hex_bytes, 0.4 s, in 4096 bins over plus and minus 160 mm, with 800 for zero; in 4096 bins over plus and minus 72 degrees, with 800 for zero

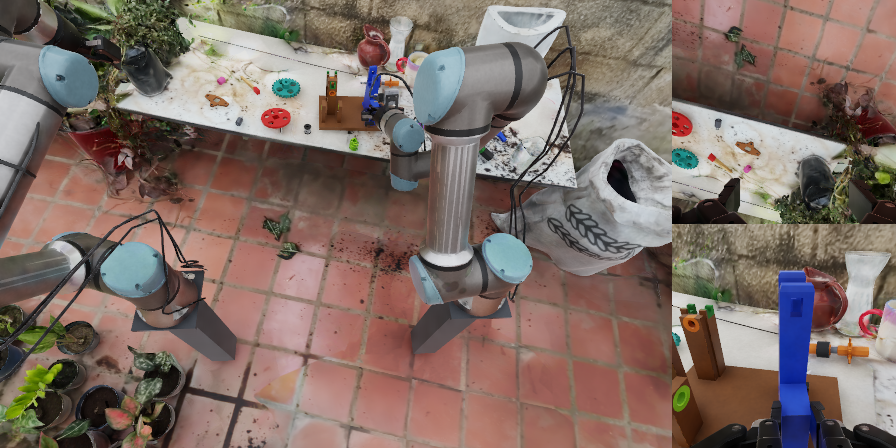R 144 863 919, -18 50 85, 98 4 18, 25. L -500 548 698, -1 86 51, -100 2 -6, 88. Camera 944, 2 87 50, 100 -2 0

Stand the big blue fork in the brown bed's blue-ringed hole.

7EB7D880F7937FD840FFC800800800800800800000
